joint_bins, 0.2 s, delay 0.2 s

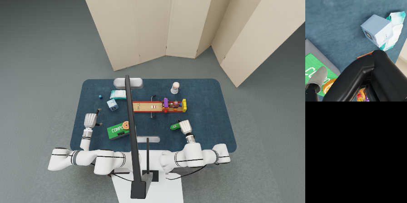R joints 3 -95 -1 -83 -93 80 -44, 287 -256 53, 28 36 -89, 88 27 38, 65, tips -21 85 131, -32 144 146, -32 80 87, -42 81 67, -56 83 55. L joints -6 -66 -2 -90 88 85 7, 330 403 194, 45 -38 -81, 87 -2 49, 103, tips -1 69 141, 8 164 142, 18 80 84, 35 78 77, 50 82 63. Camera -43 -29 1260, 43 1 -90, -2 -100 -2

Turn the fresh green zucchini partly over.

130 124 128 135 128 127 131 69 129 133 123 127 120 128 128 128 128 128 128 128 128 128 128 128 128 128 128 128 128 128 255 128 128 128 128 128 128 128 128 128 128 128 128 128 128 128
